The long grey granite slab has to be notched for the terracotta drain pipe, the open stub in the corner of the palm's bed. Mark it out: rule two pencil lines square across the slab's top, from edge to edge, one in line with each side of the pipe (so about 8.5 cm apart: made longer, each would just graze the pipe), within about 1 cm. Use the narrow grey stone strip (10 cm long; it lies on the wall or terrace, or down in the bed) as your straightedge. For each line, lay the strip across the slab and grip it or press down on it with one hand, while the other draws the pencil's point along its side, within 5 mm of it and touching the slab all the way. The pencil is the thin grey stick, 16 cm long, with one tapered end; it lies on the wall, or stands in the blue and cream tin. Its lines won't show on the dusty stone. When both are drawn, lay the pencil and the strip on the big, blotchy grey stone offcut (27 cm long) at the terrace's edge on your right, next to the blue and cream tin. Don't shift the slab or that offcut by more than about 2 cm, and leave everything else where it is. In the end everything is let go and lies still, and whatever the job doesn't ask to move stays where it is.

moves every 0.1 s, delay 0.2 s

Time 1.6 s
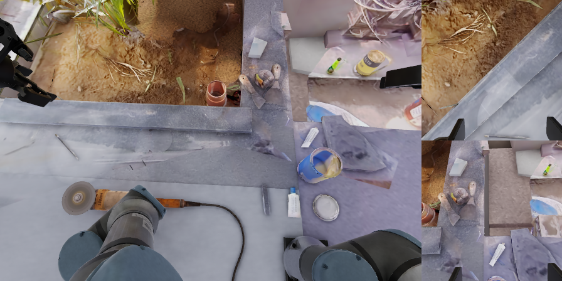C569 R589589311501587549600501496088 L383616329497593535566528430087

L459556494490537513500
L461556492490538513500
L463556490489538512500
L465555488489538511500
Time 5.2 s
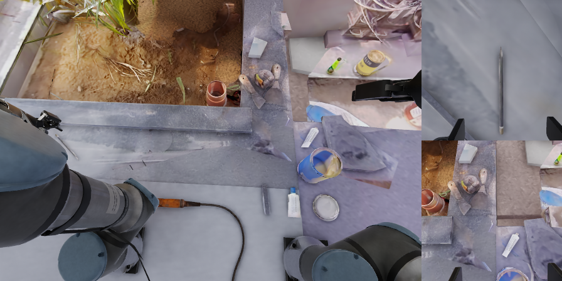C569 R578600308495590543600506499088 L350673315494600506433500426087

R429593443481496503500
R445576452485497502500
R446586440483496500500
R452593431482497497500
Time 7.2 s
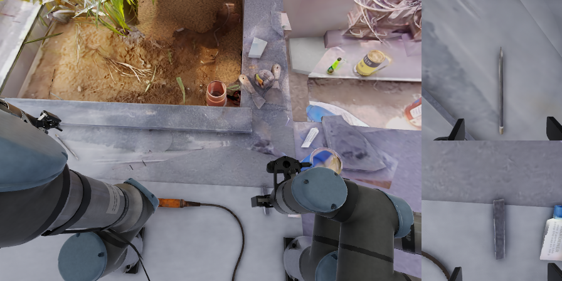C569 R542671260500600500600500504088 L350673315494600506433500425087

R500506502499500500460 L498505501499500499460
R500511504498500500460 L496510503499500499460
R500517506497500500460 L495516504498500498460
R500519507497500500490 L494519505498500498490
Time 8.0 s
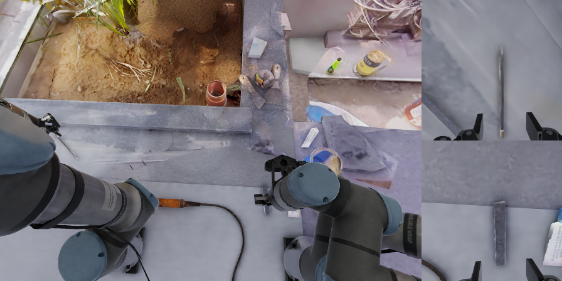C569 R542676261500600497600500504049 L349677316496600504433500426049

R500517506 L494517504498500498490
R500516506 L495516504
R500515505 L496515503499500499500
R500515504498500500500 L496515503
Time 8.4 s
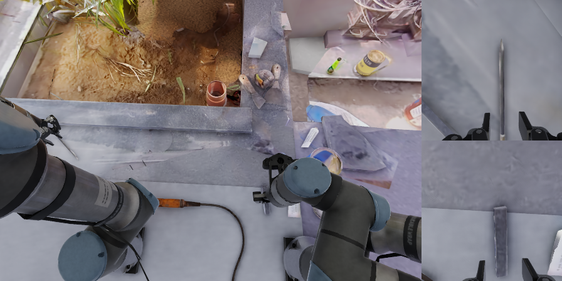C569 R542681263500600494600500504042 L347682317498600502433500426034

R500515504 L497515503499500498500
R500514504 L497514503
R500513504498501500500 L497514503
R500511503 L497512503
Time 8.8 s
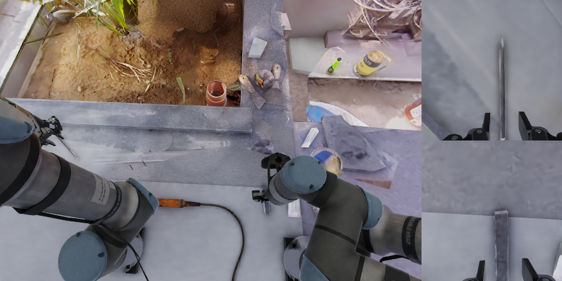C569 R542685264500600493600500504042 L346685318499600501433500426034

R500510502 L498511502
R500510501 L499510501
R500509501 L499509501
R500508500 L500509500
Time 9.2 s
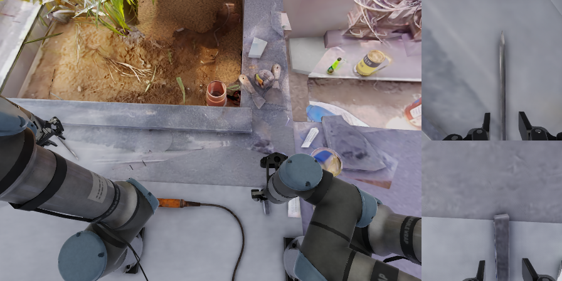C569 R542688265500600491600500503042 L345688319500600501433500426034

R500508500 L501509500
R500507500 L501508499
R499506500 L501508499
R499506500 L501507499
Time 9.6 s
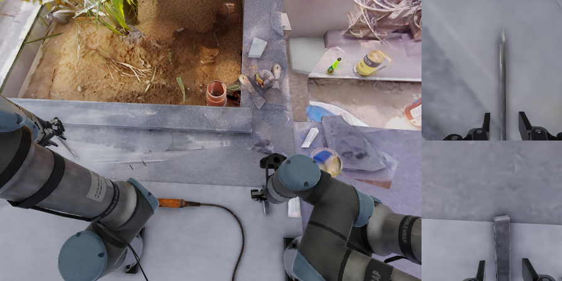C569 R542690265500600491600500503042 L345690319500600501433500426034

R499505500 L501507500
R500505501 L501506500
R500504501 L501506500
R500504501 L501506500
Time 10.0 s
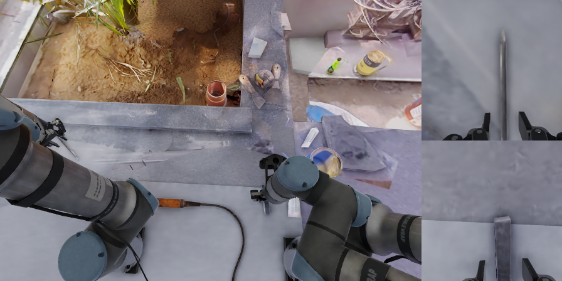C569 R542691265500600491600500503042 L345691319500600501433500426034

R500504500 L501506499
R500504500 L501506499
R500504500 L501505499
R500504500 L501505499
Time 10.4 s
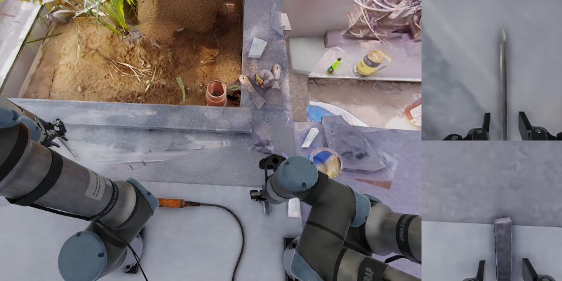C569 R542692265500600491600500503042 L345692319500600501433500426034

R499504500 L501505500
R499504500 L501506500
R499503500 L501505500
R500502501 L501504499
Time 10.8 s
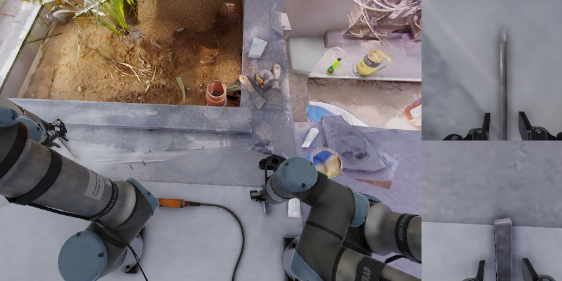C569 R542693264500600491600500503042 L345693319500600501433500426034

L501503499
L501502499
L501502499
L501502499
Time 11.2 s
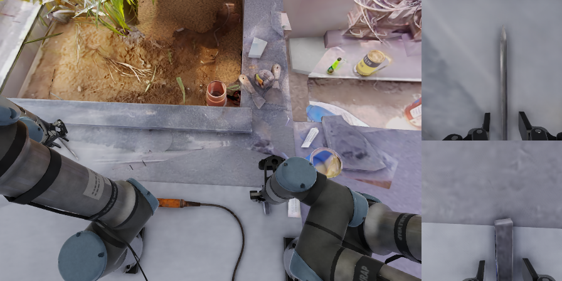C569 R542694264500600491600500503042 L345694319500600501433500426034

L501501499
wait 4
R499500500500500500460 L500500500499500500466
R499500500500500500460 L500500501499500500466
R499500500500500500460 L500500501499500500466
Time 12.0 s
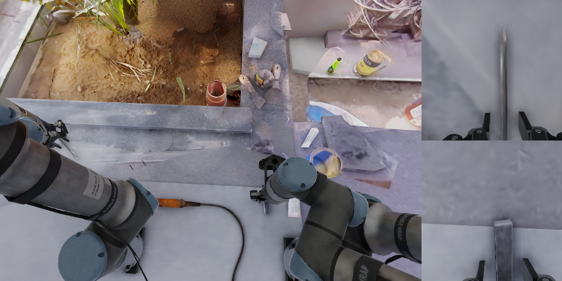C569 R542694265500600491600500503042 L345694319500600501433500426034

hold
R499500500500500500466 L500500501500500500474
R500500500500500500481 L500500500500500500489
R500500500500500500483 L500500500500500500494
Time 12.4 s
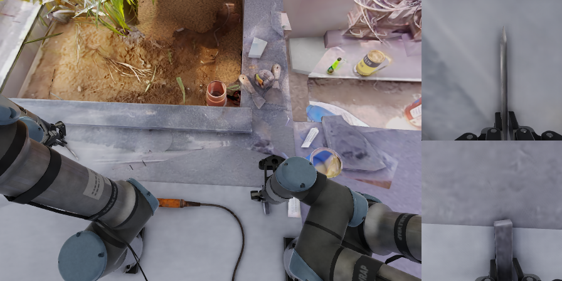C569 R542694265500600491600500503018 L345694319500600500433500426009

R500500500500500500483 L500500500500500500494
R500500500500500500483 L500500500500500500494
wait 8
R500494500 L500494500
R500488501 L500489500
R500482501 L500483500
R500482501 L499482500
R500480502 L499480500
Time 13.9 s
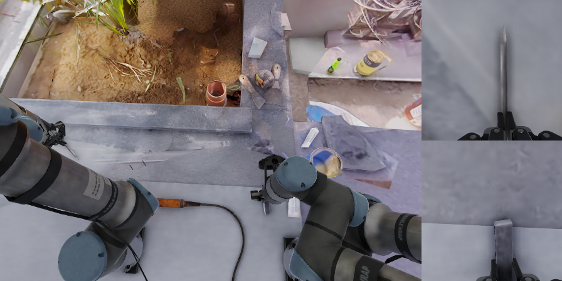C569 R542693265500600491600500503017 L345694319500600500433500426006

R501479502 L499479500
R501477502 L499477500
R501479502 L499479500
R501478502 L499479500
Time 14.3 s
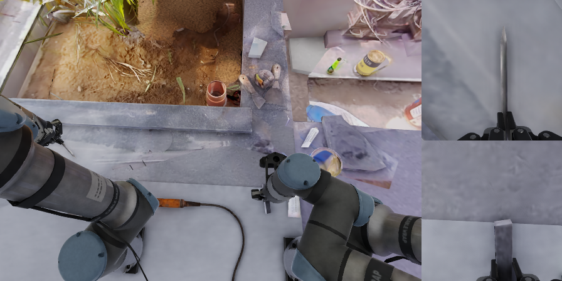C569 R542688265500600491600500503017 L345689319500600500433500426006

R501478502 L500478500
R500477502 L500477500
R500479502 L500479500
R500485501 L499483501
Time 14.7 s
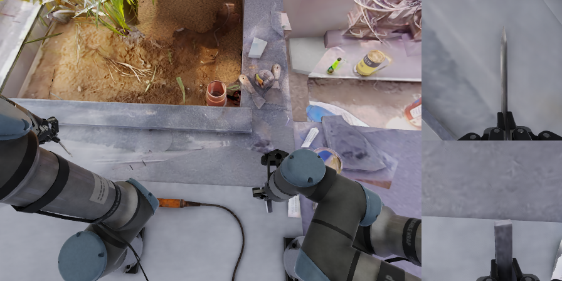C569 R542683266500600491600500503017 L345684319500600500433500426006

R501490501 L499486501
R501495500 L499489501
R501497500 L499490501
L500492500
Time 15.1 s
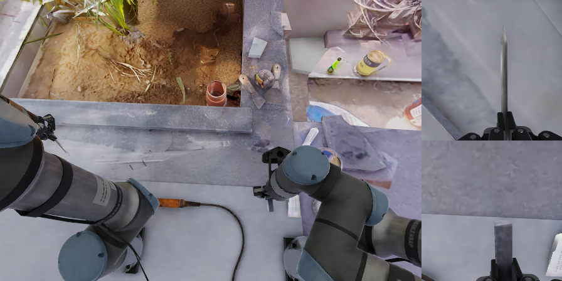C569 R542679266500600491600500503017 L345680319500600500433500426006

L500493500
L500493500
L500494500
L499494500
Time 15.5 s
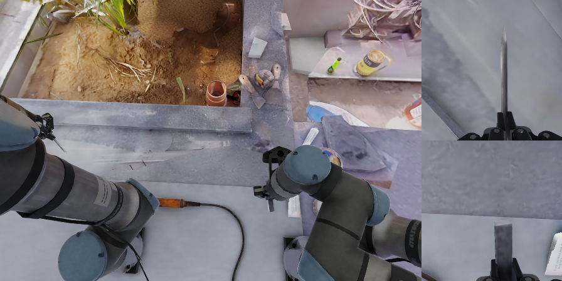C569 R542678266500600491600500503017 L345678319500600500433500426006

L499494501
L499494501
L499494501
L500495500
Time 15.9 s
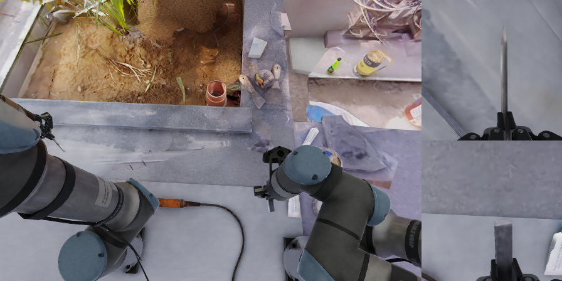C569 R542678266500600491600500503017 L345677319500600500433500426006

L500495500
L500495500
L500494500
L499495500
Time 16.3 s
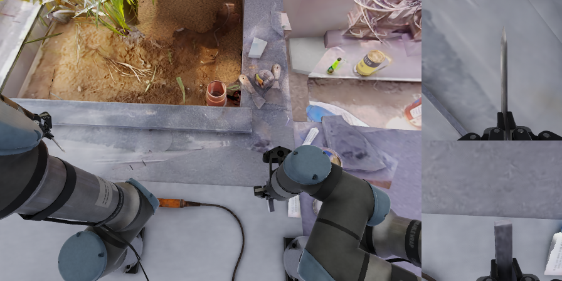C569 R542678266500600491600500503017 L345676319500600500433500426006

L499496501
L499497501
L499498501
hold
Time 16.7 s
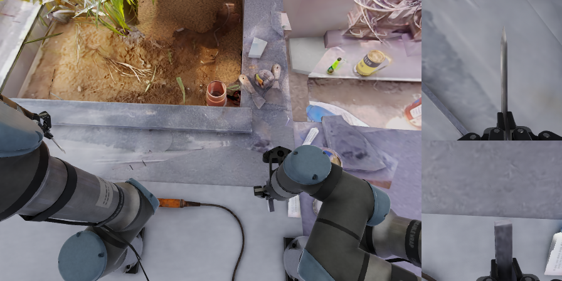C569 R542678266500600491600500503017 L345675319500600500433500426006

hold
R497498502
R490491509
R477481520
R462470534500501500490
R447463550
R433459566500503500490
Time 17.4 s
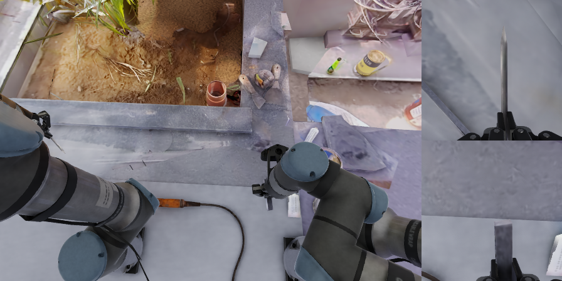C569 R540676268500600491600500503017 L345675319500600500433500426006

R422461582500503500490
R415467597500504500490
R433478579
R432487588
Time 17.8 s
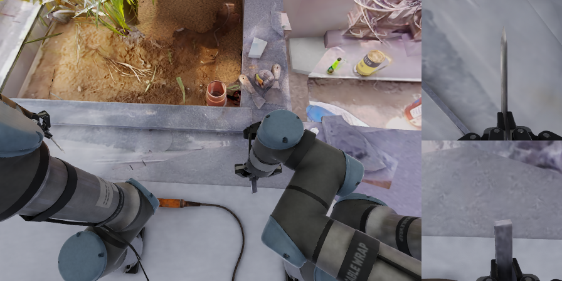C569 R525667282500600491600500501017 L345675319500600500433500426006

R433497596500503500490
R431507607500503500490
R447509586
R451517589
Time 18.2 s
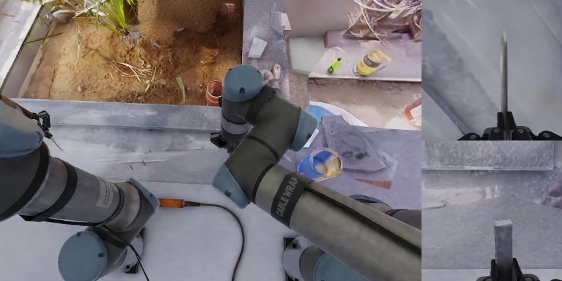C569 R508663304500600491600500498017 L345675319500600500433500426006

R457523586501502500490
R461528585501502500490
R467529577
R476525560
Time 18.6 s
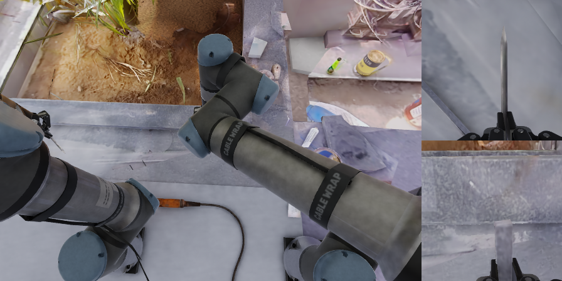C569 R496666326500600491600500496017 L345675319500600500433500426006

R485517540
R491510524
R496505513
R498502506
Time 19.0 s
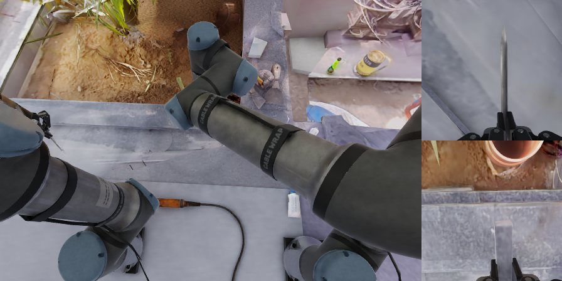C569 R490672342500600491600500495017 L345675319500600500433500426006

R499501503
hold
hold
hold
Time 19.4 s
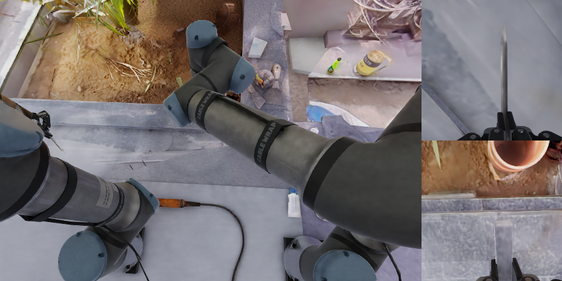C569 R489673344500600491600500495017 L345675319500600500433500426006

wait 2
L502500500
L505501503499497499494
L511502507499494497494
L519502512498490495494
L526503517496486493494
L534503521494482492494
L541504524492478491494
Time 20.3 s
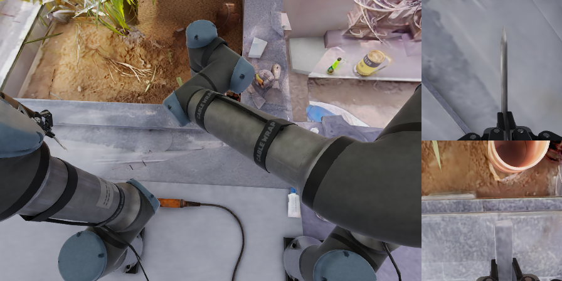C569 R489673344500600492600500495017 L348675320502600499437501423006

L548504525490475490494
L553503526488473490494
L558503526486471491494
L562502525484470491494
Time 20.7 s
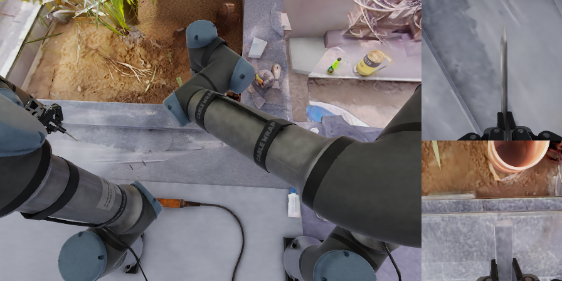C569 R489673344500600492600500495017 L357677325510599494451500413006

L564501523482470493494
L565500521481470494494
L565499518480470496494
L563497516479471497494
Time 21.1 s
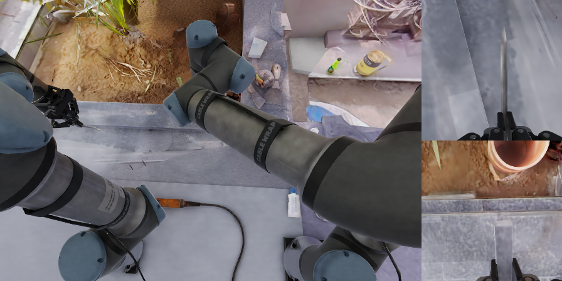C569 R489673344500600492600500495017 L372677331520597485473491404006

L561497513479473498494
L556496510480476500494
L550496508481479501494
L543496506483482501494
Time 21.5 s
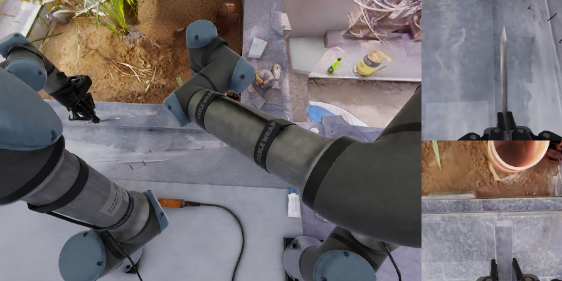C569 R489673344500600492600500495017 L387677335527593475496475403006

L535496504486485502494
L525497503490489501494
L516498502493493501494
L509498501496496501494
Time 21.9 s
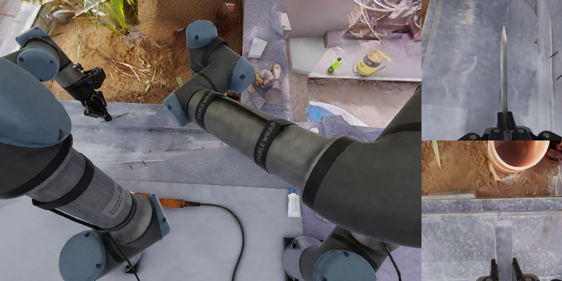C569 R489673344500600492600500495017 L397676336531589467510462408006

L505499501
L502499500
hold
hold
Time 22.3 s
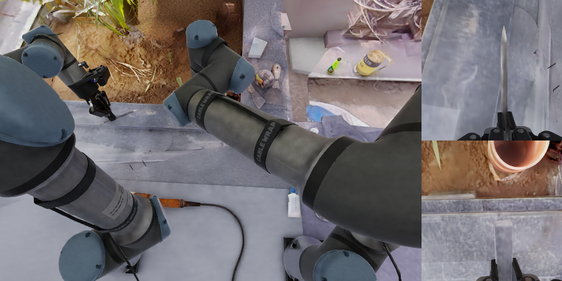C569 R489673344500600492600500495017 L401676336532588464516457411006

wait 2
L501500500
L506499501498498500494
L513499501495495501494
L522497501491492502494
L531496501487488503494
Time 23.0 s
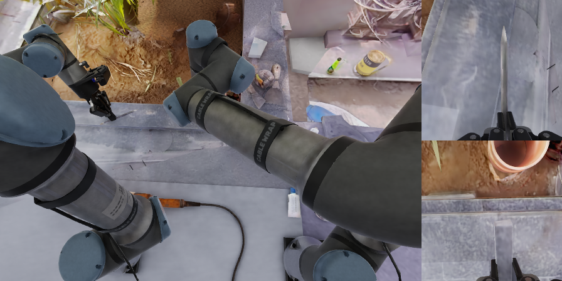C569 R489673344500600492600500495017 L402676336532587463517456412006

L539495500484485504494
L546493500480483506494
L553492498477481508494
L558490497474479511494
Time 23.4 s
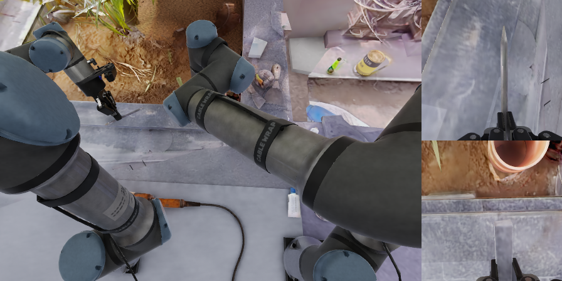C569 R489673344500600492600500495017 L408675336533584458526449418006

L562488494472478513494
L564487492471478516494
L565485490470479518494
L564484488470480520494
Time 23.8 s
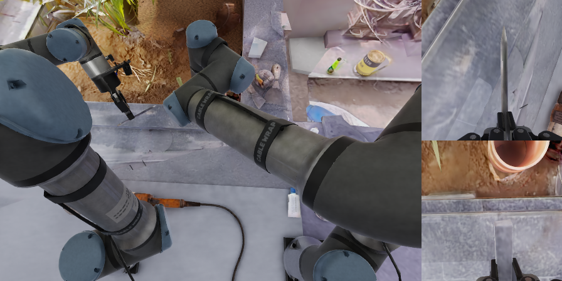C569 R489673344500600492600500495017 L422672335534577447543437436006

L563483487470481521494
L560483486471482522494
L556483485473484523494
L552484485475486523494
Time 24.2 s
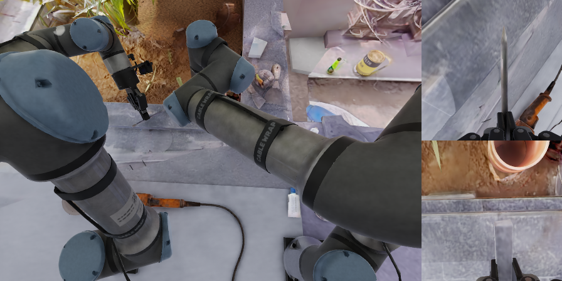C569 R489673344500600492600500495017 L437669332533568434563433462006

L546485486477488521494
L539487487481490519494
L531489489484492516494
L523492492489495512494
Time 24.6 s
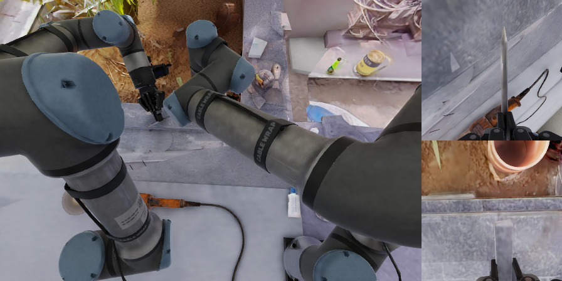C569 R489673344500600492600500495017 L450665329529559425579441484006

L515495495493497507494
L509498497496498504494
L504499499
L502500499
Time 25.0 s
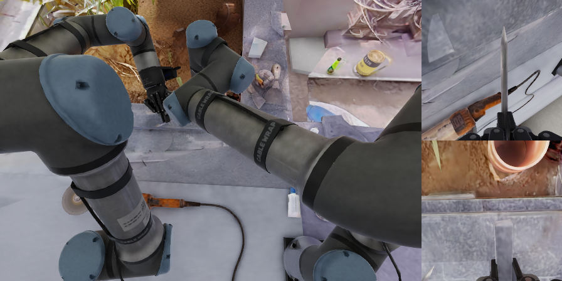C569 R489673344500600492600500495017 L456663326527554420586449494006

hold
hold
hold
R500505500
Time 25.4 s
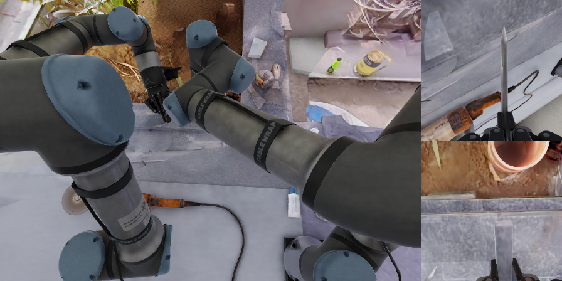C569 R489673344500600492600500495017 L456662326527553420586450495006

R500509499
R500513498
R500515498
R500515497
R500514498
R500512498
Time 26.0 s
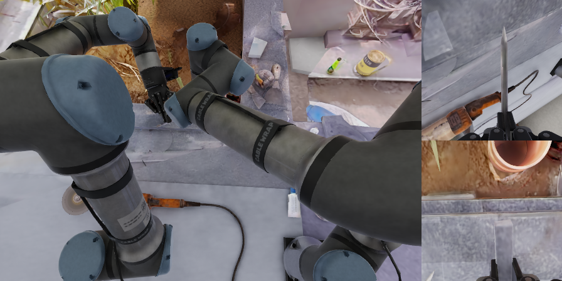C569 R489675344500600492600500495017 L457662326527553420586450496006

R500512498
R500511498
R500510498
R500510499
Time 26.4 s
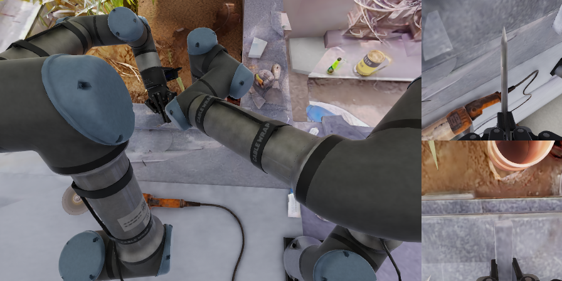C569 R489678344500600492600500495017 L457663326527553420586450496006

R500509499
R500508499
R500508499
R500507499
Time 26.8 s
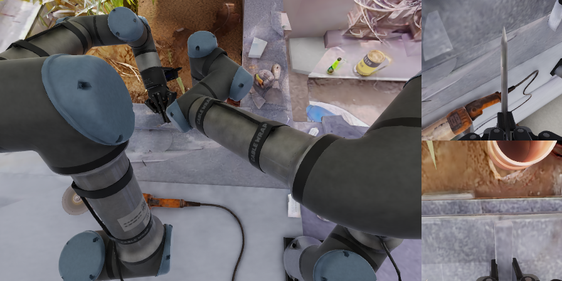C569 R489680344500600492600500495017 L457663326527553420586450496006

R500506499
R500506499
R500506499
R500506499
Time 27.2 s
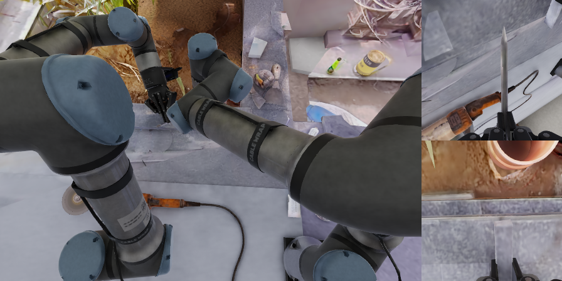C569 R489682343500600492600500495017 L457663326527553420586450495006

R500505499
R500505499
R500505499
R500505499
